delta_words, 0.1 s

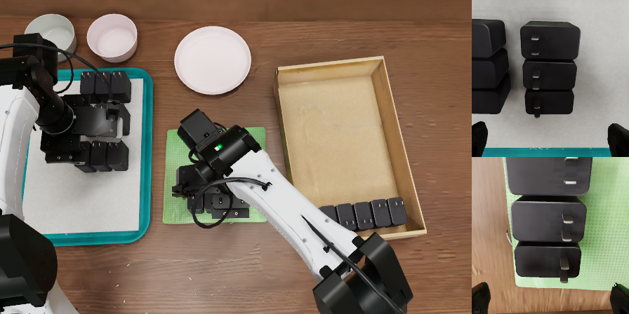R -6 773 159, 0 100 0, -3 0 100, 83. L -298 735 251, -1 100 -1, 4 -1 -100, 82. Camera 877, 1 96 28, 100 -1 0

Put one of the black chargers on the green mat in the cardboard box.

R left 4 down 23 near 7 ccw 1 open 1 L open 1
